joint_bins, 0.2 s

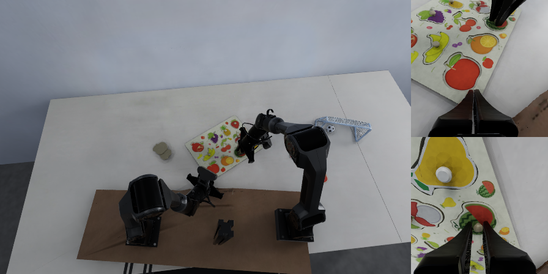R joints 15 117 -63 30 41 73, 312 -122 21, -4 31 -95, -99 -13 0, 11. L joints -67 105 -23 -50 -39 12, 191 14 16, 61 -41 -68, -55 -83 0, 0. Camera -98 40 976, 46 -1 -89, -3 -100 -1

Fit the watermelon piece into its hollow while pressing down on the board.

128 128 128 128 128 128 0 128 128 128 128 128 128 0
